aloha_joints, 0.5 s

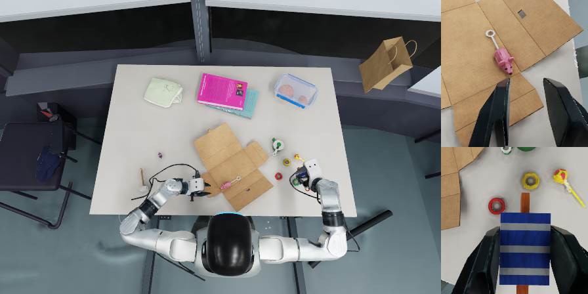R joints -4 -91 -17 -4 65 62 36, 271 -308 149, 50 22 -84, 34 -94 -4, 36. L joints -27 80 -36 -24 -49 12 -46, 212 74 94, 6 -83 -55, -100 -9 3, 27. Camera 57 32 1079, 33 -1 -94, 2 -100 1
[-0.479, 1.390, -0.622, -0.425, -0.859, 0.216, -0.808, 0.32, -0.078, -1.589, -0.289, -0.072, 1.126, 1.089, 0.622, 0.43]

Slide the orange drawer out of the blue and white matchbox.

[-0.438, 1.422, -0.597, -0.354, -0.845, 0.076, -0.918, 0.31, -0.099, -1.545, -0.329, -0.371, 1.228, 1.112, 0.567, 0.38]
